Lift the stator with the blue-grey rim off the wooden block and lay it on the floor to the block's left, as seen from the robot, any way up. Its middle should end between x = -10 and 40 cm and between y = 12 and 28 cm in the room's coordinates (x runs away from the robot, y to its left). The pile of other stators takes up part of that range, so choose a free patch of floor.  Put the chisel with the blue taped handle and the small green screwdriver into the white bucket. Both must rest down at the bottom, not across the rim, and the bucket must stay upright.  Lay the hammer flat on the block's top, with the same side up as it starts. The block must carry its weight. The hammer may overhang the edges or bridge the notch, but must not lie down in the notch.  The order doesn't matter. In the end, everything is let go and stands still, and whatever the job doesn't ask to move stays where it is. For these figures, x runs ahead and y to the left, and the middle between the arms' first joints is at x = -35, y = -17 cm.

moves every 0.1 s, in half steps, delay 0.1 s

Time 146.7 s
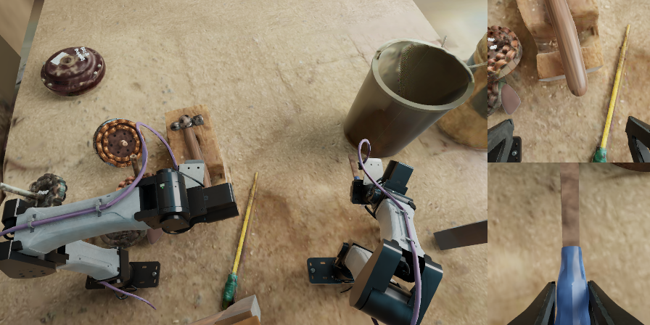C562 R587711342500583556600503495025 L471665312497588548600501504089

R510478515507500496490
R510478515507502496490
R510478515507502496490
R510480515507502496490
R509482513507502496490
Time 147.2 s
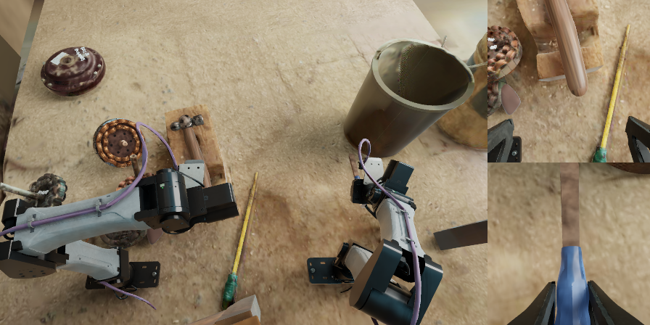C562 R587711342501583556600502495025 L471665312497588548600501504089

R508482512506502498490
R509482513507502496490
R509482513506502498490
R508482512506502498490
R508482512507502496490
R508484512506502498490
R508484512506502498490
R508484512506502498490
R508484512506502498490
R508484512506502498490
R506486510506502498490
R507490508
R504492505
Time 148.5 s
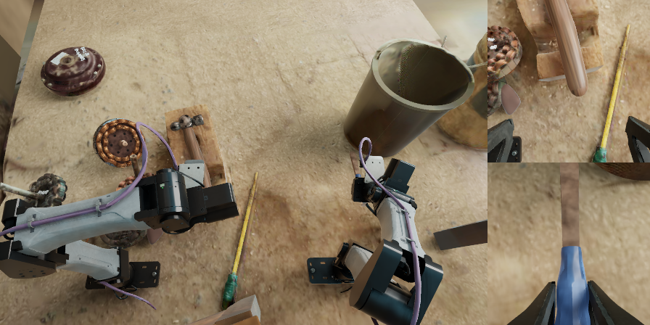C562 R588710343501582557600502495025 L471665312497588548600501504089

R504492505
R503472510505496493490
R502452514505492490490
R498410525508484482490
R495384531509476477490
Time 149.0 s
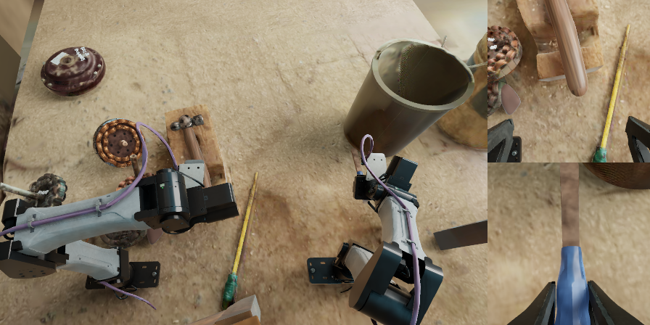C562 R589703346503580560600499497025 L471665312497588548600501504089

R490370532508470472490
R491370529505468472490
R494378526499468472490
R495384528497468469490
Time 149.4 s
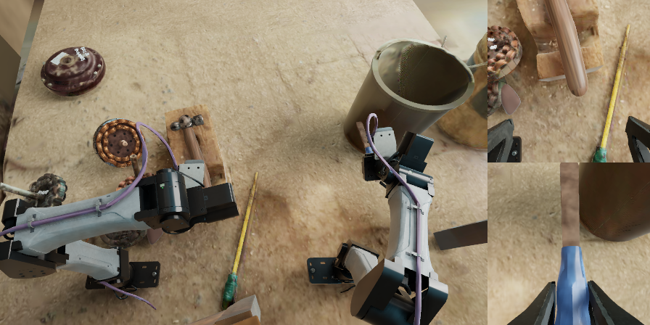C562 R589678354505573568598484511025 L471665312497588548600501504089

R503392534494470468490
R508396538494470466490
R522400547493470464490
R530402553493470461490
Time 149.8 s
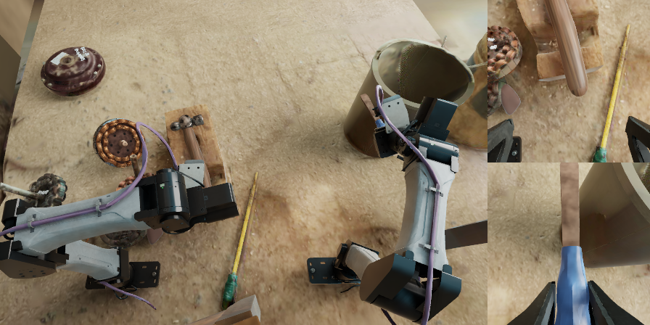C562 R591656363506570571592468524025 L471665312497588548600501504089

R545414564489472459490
R557426570488474458490
R562454566485480461490
R565478555484484463490
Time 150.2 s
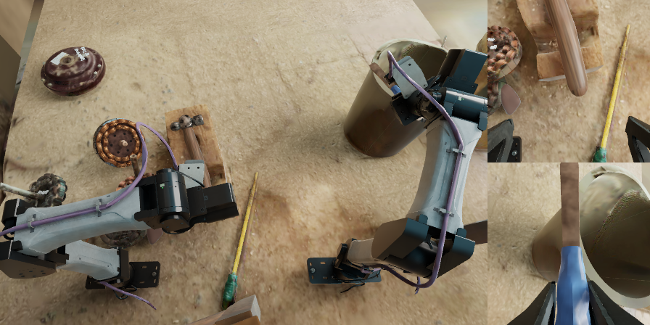C562 R599639376510568572579450535025 L471665312497588548600501504089

R559494541483490467490
R559502541482492470490
R562504544482492470490
R566516549482494470490
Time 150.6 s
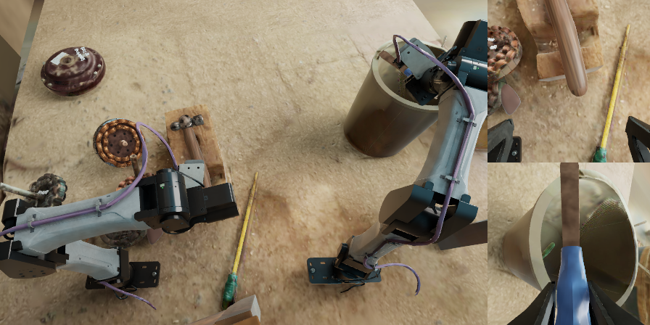C562 R608636385517570569569442542025 L471665312497588548600501504089

R569526549481494472490
R567538548478494471490
R566542546478494471490
R563550543477496473490
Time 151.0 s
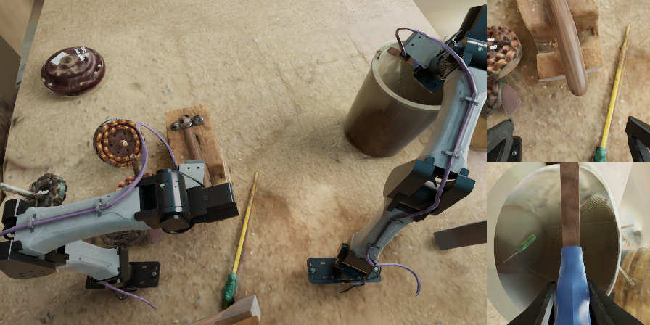C562 R618639394524572565559436549025 L471665312497588548600501504089

R559558541477496473490
R557566538476496476490
R554572535476496478490
R550576531476496481490
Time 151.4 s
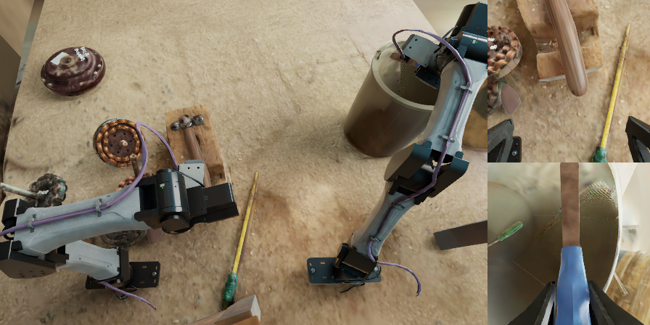C562 R625648401530575559550435557025 L471665312497588548600501504089

R547578531476496481490
R542584524474496485490
R538586523475496487490
R530592516475498492490
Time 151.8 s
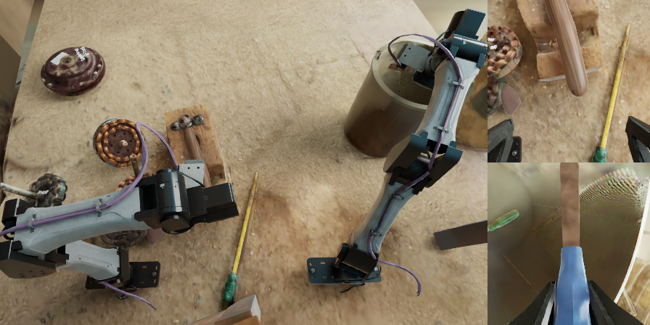C562 R631659407532579552544438565025 L471665312497588548600501504089

R526594512475498495490
R520596511477498498490
R518598508477498501490
R511600504478498505490
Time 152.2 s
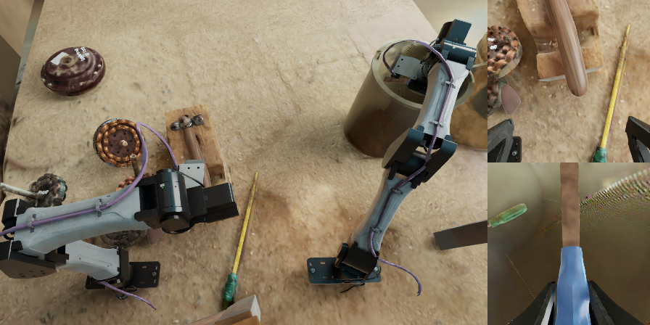C562 R633671409531584545543445572025 L471665312497588548600501504089

R508606501477498510490
R505612496478498514490
R499616493476498515490
R491614489479498521490
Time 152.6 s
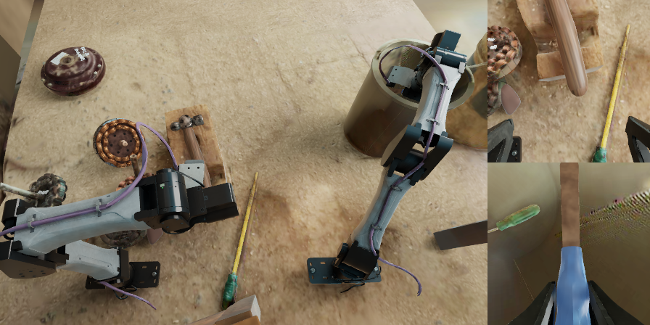C562 R634684409528588538545453576025 L471665312497588548600501504089

R485614489480498523490
R483614486480500525490
R481610484482500526490
R485588486486500520490
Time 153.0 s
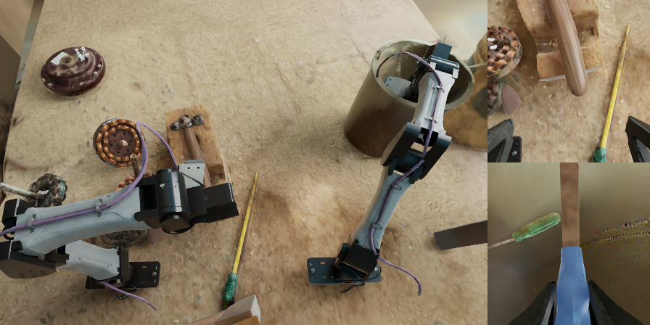C562 R633696409519593532548462580025 L471665312497588548600501504089

R486574483486502517490
R487564488487502516490
R487556488489502515490
R487560485488502513490
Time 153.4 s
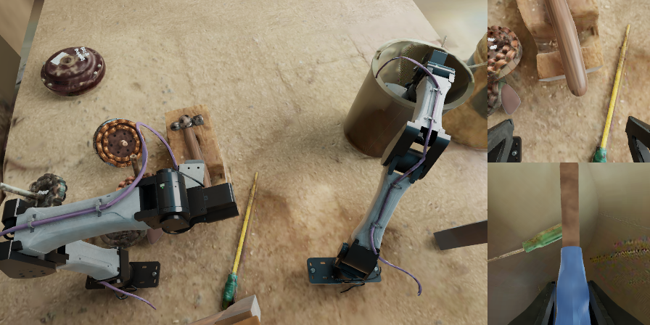C562 R631702408514594530549467581025 L471665312497588548600501504089

R487554482488504513490
R489554481488504513490
R489552481488504513490
R487558479488504513490
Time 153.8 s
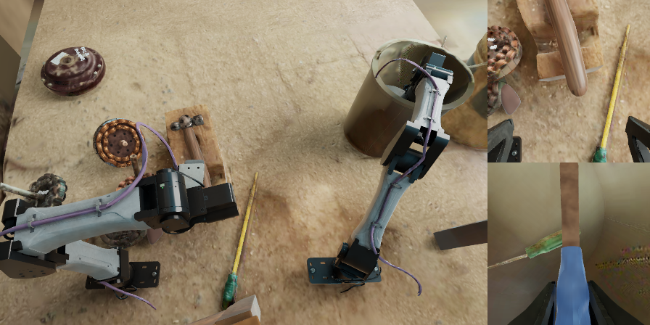C562 R631704408512595529550469581025 L471665312497588548600501504089

R486560478486504512490
R486562478485502513490
R487552479488502513490
R488544484489502512490
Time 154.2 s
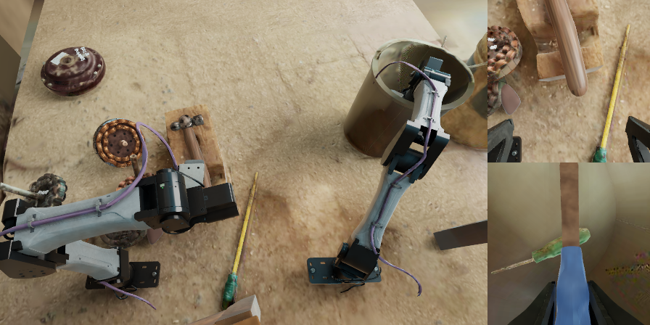C562 R630708407510596527551472581025 L471665312497588548600501504089

R490540482489502509490
R490538482489502509490
R490536482489502509490
R490538482489502509490
R490538482488502508490
R490538482488504508490
R490538482488502508490
R490536482488502508490
R490536482488502508490
R490536482488502508490
R491534484490502506490
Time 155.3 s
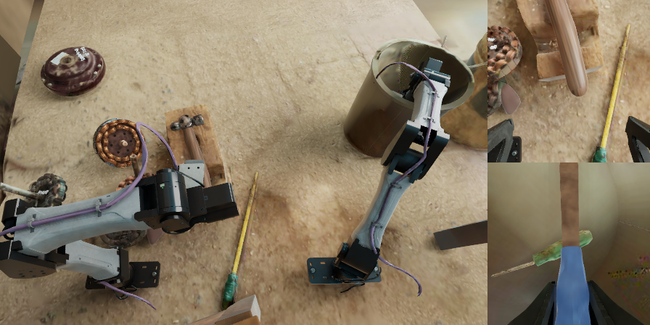C562 R630708407509596527551472581025 L471665312497588548600501504089

R491532484491502508490
R493530485492502507490
R491528484491502508490
R491528484490502506490
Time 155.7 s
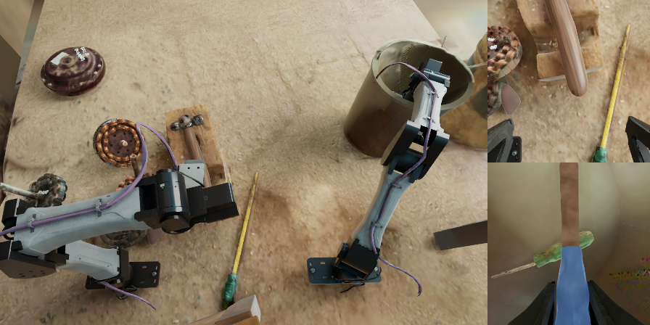C562 R630709407508596527551472581025 L471665312497588548600501504089

R491528484490502506490
R493526485491502505490
R493526485491502505490
R493528485491502505490
R493526485491502505490
R491528484491502505490
R491528484491502505490
R491528484490502506490
R493526482488502505490
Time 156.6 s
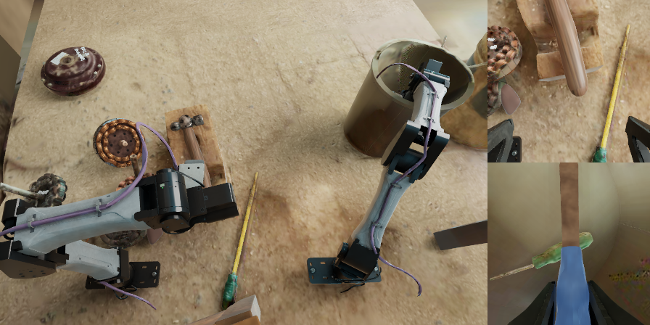C562 R630709408508596528551472581025 L471665312497588548600501504089

R492526481488502505490
R492526481490502503490
R492528481490502503490
R492530481488502505490
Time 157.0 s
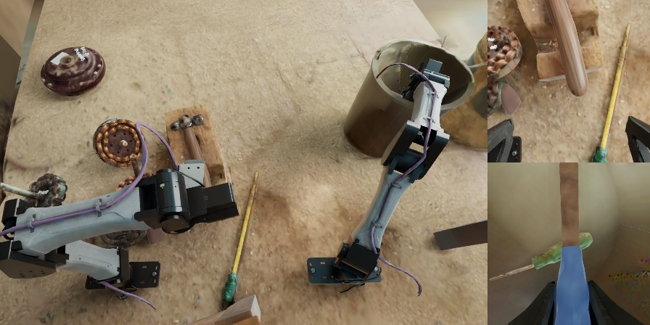C562 R630709408508596528551472581025 L471665312497588548600501504089

R493530480488502505490
R492530478488502505490
R492530478488502505520
R492530478488502505520
R492530478488502505518
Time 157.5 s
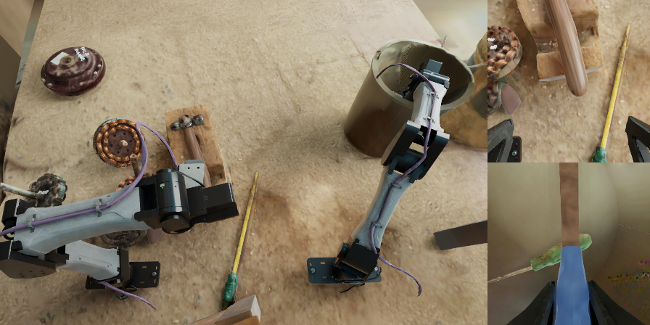C562 R630710408507596528552472581043 L471665312497588548600501504089

R493528480490502503500
R493522482490502503500
R498512489493502501500
R500484500499504498500
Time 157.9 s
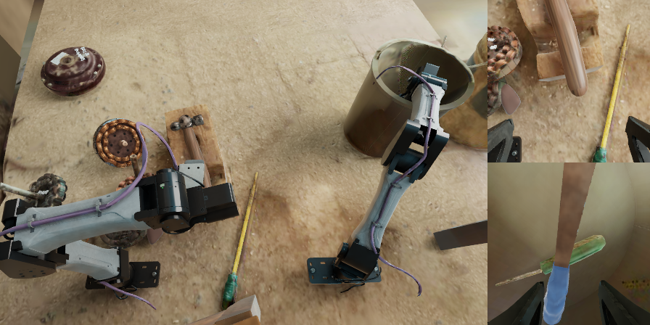C562 R629713406506597525552476582043 L471665312497588548600501504089

R499464508503506497500
R498432520512510495500
R497416527518512493500
R495406525520514493500
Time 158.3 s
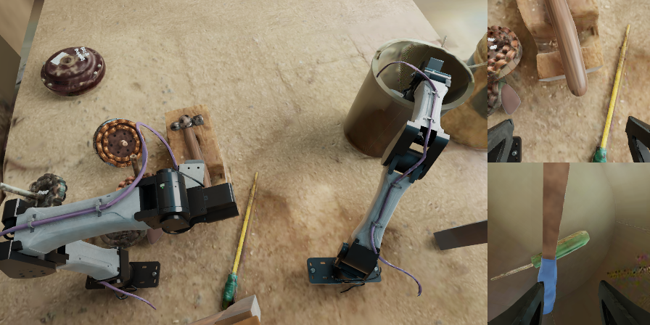C562 R631706409509595530555470578043 L471665312497588548600501504089

R495386528525514492500
R494362529533514490500
R495344528538514489500
R492340518536516490500
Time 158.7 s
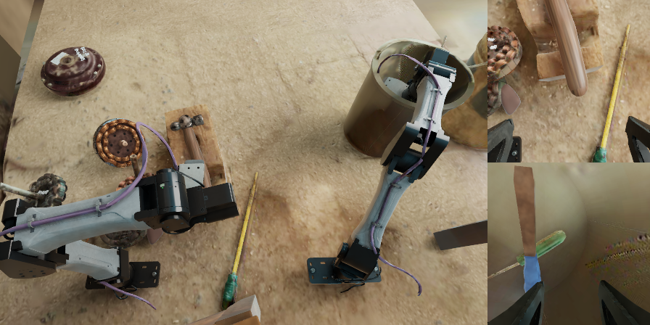C562 R631695412513591539559461571043 L471665312497588548600501504089

R493342514538518492500
R488348505536518493500
R485350495533520495500
R480352480531520497500
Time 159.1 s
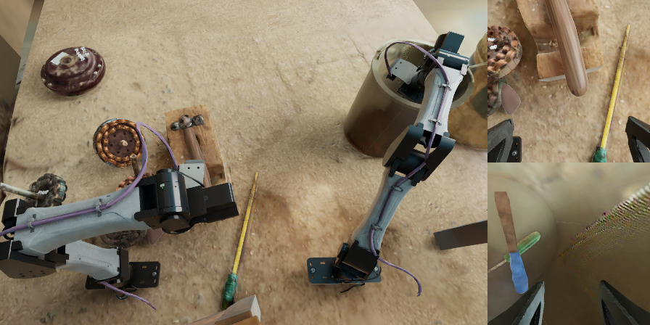C562 R631676413520584550564450559043 L471665312497588548600501504089

R477360470528522499500
R471370454524522503500
R466376445522522505500
R461394430519522507518
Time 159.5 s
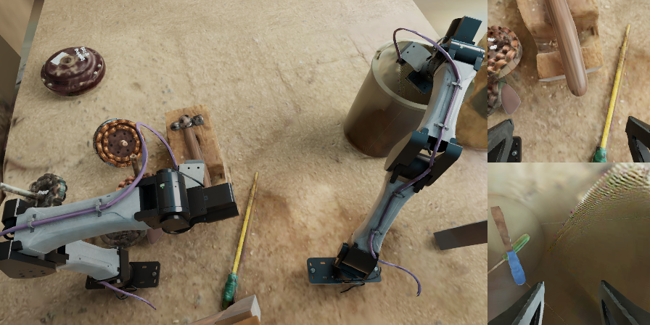C562 R629658407524578557570445546043 L471665312497588548600501504089

R458406423516522510518
R455410414516522510528
R455410414521524509519
R464432431516520507521
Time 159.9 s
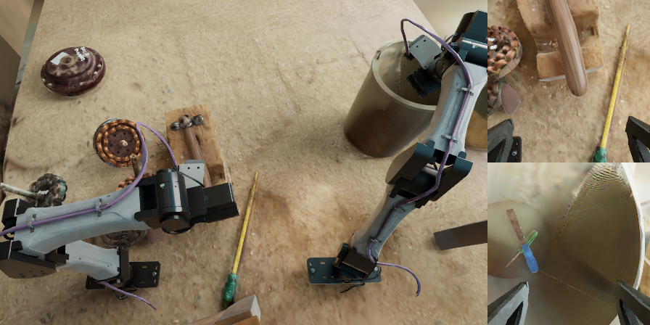C562 R622647394526577559577447535078 L471665312497588548600501504089

R475446456514514504511
R486462480511510501506
R487480488506506500500
R487482485506506500500
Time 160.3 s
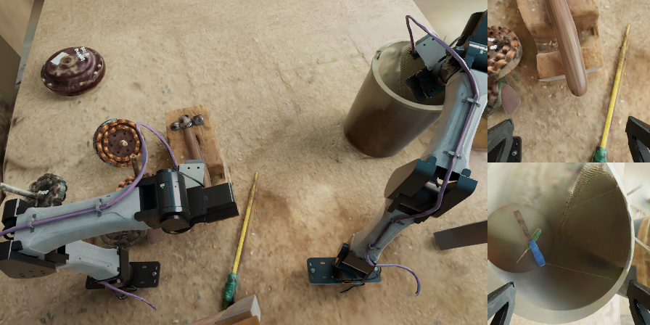C562 R620643389528575560580448529089 L471665312497588548600501504089

R484472482507504499500
R484466482509504498500
R488464486509502498500
R489472491507502496500
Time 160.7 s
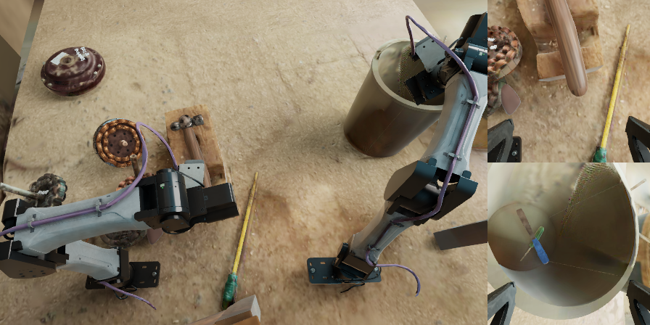C562 R619642387528575560581448527089 L471665312497588548600501504089

R489478494506502498500
R490478495506502498500
R490476495506502498500
R490476495505500496500
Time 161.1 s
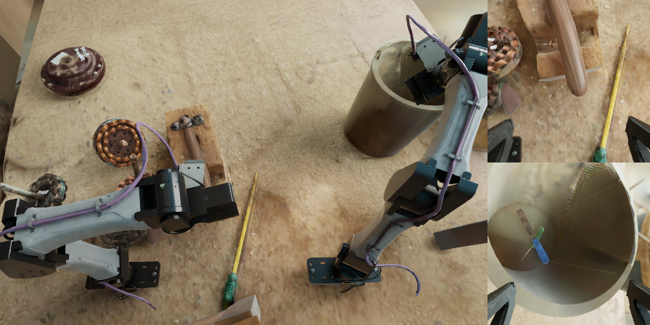C562 R619642387528575560582449526089 L471665312497588548600501504089

R490476495506500495500
R490476495506500495500
R492474497506500495500
R492474497506500495500
R492474497507500496500
R492474497507500496500
R492474497507500496500
R492474497507500496500
R492474497507500496500
R492476497506500495500
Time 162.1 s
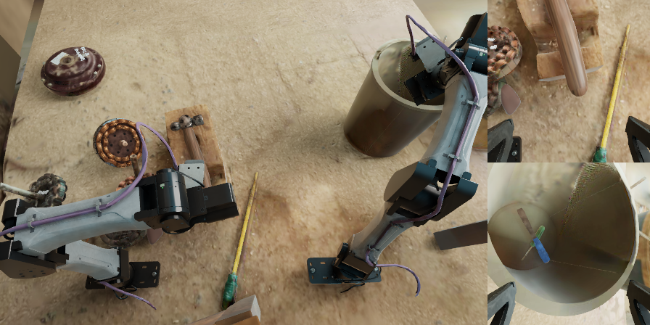C562 R619641386528575560582449526089 L471665312497588548600501504089

R493480498505500496500
R498490501
R503498503
R503498503
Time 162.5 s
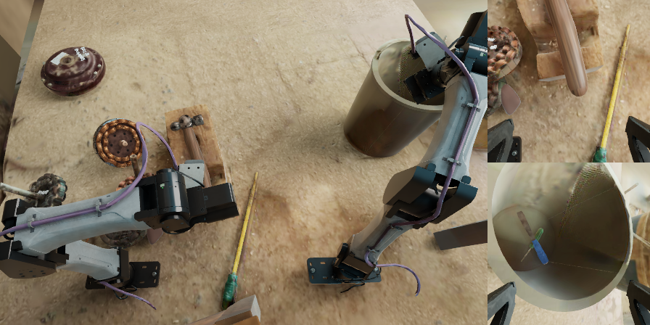C562 R618639386529574561581447526089 L471665312497588548600501504089

R503498503
R503498503
R503498503
R503498503
R503498503
R503498503
R503498503
R503498503
R501498504
R501500504
R501502504
R501502504
R501504504
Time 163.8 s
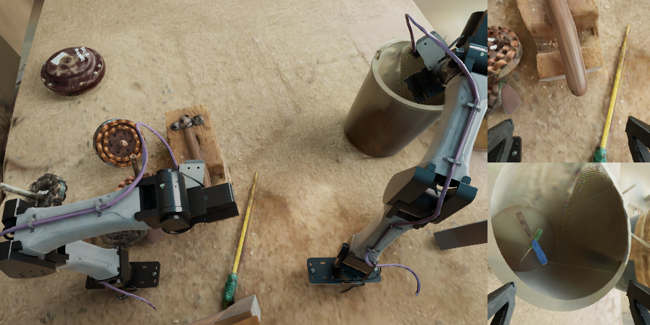C562 R618638386529573562581447525089 L471665312497588548600501504089

R501504504
R501504504
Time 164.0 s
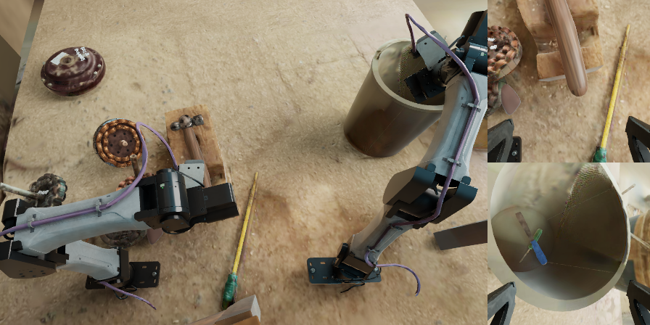C562 R618638386529573562581447525089 L471665312497588548600501504089

done
